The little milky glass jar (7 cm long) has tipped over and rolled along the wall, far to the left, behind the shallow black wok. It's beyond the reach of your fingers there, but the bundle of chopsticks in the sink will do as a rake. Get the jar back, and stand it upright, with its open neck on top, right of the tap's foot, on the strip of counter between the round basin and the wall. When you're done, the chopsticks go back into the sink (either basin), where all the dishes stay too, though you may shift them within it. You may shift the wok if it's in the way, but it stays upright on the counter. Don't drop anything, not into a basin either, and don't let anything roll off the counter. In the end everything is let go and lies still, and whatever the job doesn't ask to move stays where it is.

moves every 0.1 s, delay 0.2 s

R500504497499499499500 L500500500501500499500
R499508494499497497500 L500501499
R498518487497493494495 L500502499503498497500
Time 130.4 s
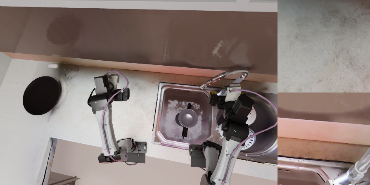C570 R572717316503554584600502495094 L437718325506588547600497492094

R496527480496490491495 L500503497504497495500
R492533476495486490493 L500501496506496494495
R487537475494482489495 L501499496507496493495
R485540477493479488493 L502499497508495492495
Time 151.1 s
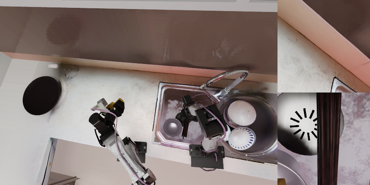C570 R539815301499600499597500475060 L432727314517536592577437510068

R501496505
R501498503
hold
hold
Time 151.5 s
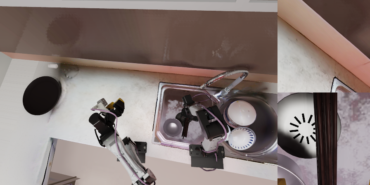C570 R540814302501600501596500472060 L432727314517536592577437510068

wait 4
R499505500
R499509500
R499521500
R499533499
R500544497499499499500
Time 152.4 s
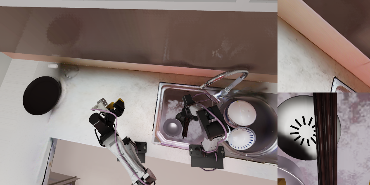C570 R539815303500600502596500472060 L432727314517536592577437510068

R500547497
R500544499
R499539500
R499530501503499501500
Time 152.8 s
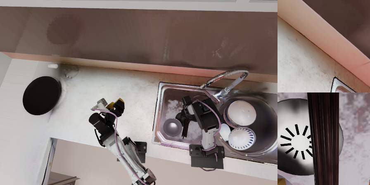C570 R540828302501600499596498472060 L432727314517536592577437510068

R498526501503499501500
R499522501
R499521499
R500517498
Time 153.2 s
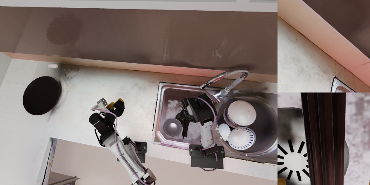C570 R540836303501600501596500472060 L432727314517536592577437510068

R499515498
R500514497
R501515495
R501514494
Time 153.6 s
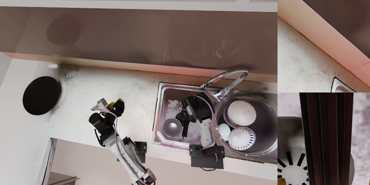C570 R539838304500600503596500472060 L432727314517536592577437510068

R501513493
R501512493
R501511493499499499486
R501509493499499499486
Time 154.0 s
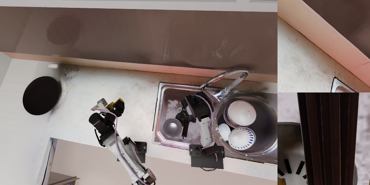C570 R539841304500600503596501472060 L432727314517536592577437510068

R502508493499499499492
R502507493
R502507492
R502507491
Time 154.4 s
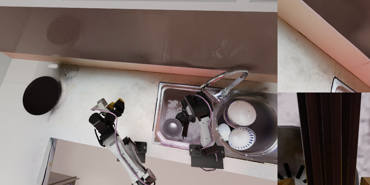C570 R539841305500600504596501472047 L432727314517536592577437510068

R502506492498499499460
R502504494498499499460
R501502495499499499469
R501502496499499500469
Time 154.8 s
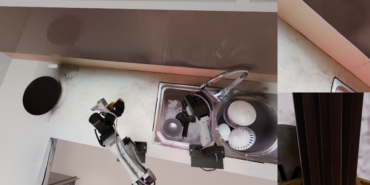C570 R540842304501600503596500472032 L432727314517536592577437510068

R501502495499499500469
R501502495
R501502496
R501502495
R501502495
R500502495
R501502496
R501502496
R501502496
R501493496
R501485495
R501464495
R499443498
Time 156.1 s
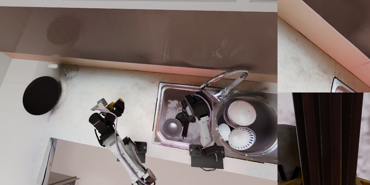C570 R540842303501600503596500472032 L432727314517536592577437510068

R497428503
R496425501499501501490
R493437493495504501490
R488448488491507502490
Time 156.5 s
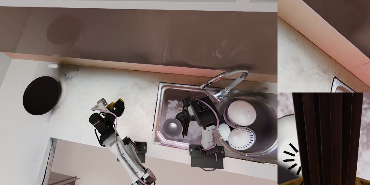C570 R539822307499600508596503472032 L432727314517536592577437510068

R476457490490510505490
R468460493490513508490
R458456496490516512490
R453452499491519514490
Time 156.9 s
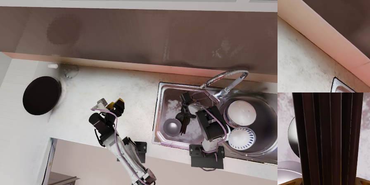C570 R532808307497600503593504463032 L432727314517536592577437510068

R452451500491518514490
R453453500492516514490
R457457499492513513490
R459460499493511512490
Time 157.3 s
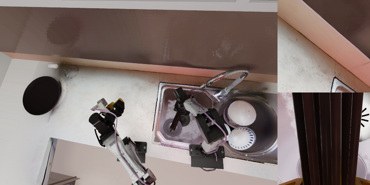C570 R520797311487599500586512451032 L432727314517536592577437510068

R459462502494509512490
R458463505495508513490
R458466507495507513490
R458470507494506513490
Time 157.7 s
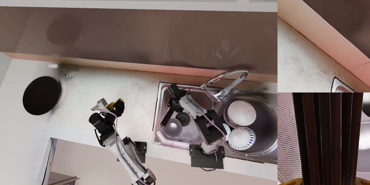C570 R509788314477597499580519443032 L432727314517536592577437510068

R457473507493505513490
R456474508493504513490
R455473509493504513490
R455472510493504514490
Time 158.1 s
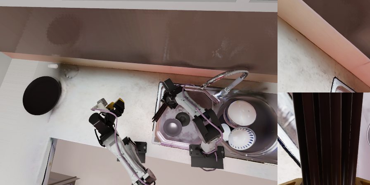C570 R497781319467595499574525438032 L432727314517536592577437510068

R455472509492504514490
R455472509492505515490
R454472509491505515490
R454471509491505515490
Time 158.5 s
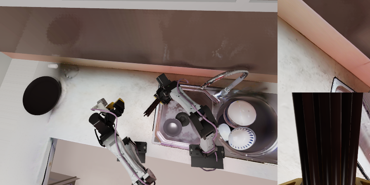C570 R485775326458591497568530433032 L432727314517536592577437510068

R453470509491504516490
R453469509490504516490
R453469509490504516490
R453469509490504517490
